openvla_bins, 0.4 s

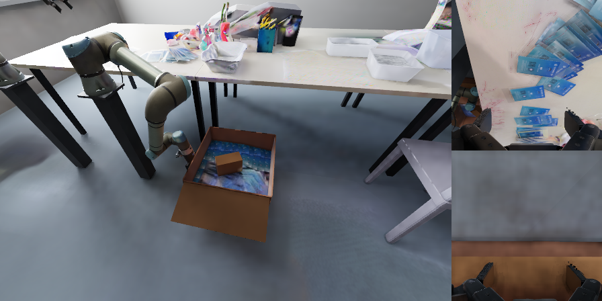R -213 129 1303, 25 71 66, 25 -70 67, 87. L -965 -854 1096, 59 62 52, 14 -71 69, 88. Camera 450, -2 -69 -72

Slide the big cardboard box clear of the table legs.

132 127 125 128 128 128 255 128 128 128 128 128 128 254
